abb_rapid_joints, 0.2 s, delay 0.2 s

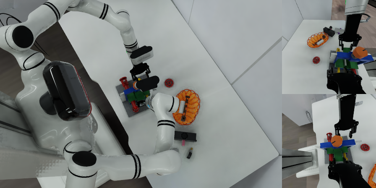R joints 55 93 -135 -75 -96 -67 -210, 298 -45 103, -11 35 -93, 98 -14 -17, 35. L joints -57 -86 149 61 66 48 -108, 353 60 96, -2 -51 -86, -100 2 1, 47. Camera 144 -314 1347, 13 24 -96, 87 -49 -1
T_ROB_R: MoveAbsJ [55.1,92.9,-135.0,-74.9,-95.9,-67.4,-209.8], vmax, fine, tool0;
T_ROB_R: g_MoveTo 35.5;
T_ROB_L: MoveAbsJ [-56.5,-86.2,149.5,60.7,65.8,48.4,-107.8], vmax, fine, tool0;
T_ROB_L: g_MoveTo 46.9;

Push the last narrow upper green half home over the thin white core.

T_ROB_R: MoveAbsJ [57.0,95.8,-135.3,-71.8,-96.4,-66.5,-209.8], vmax, fine, tool0;
T_ROB_R: g_MoveTo 0.0;
T_ROB_L: MoveAbsJ [-56.5,-81.1,151.7,64.1,67.4,40.2,-125.7], vmax, fine, tool0;
T_ROB_L: g_MoveTo 54.6;
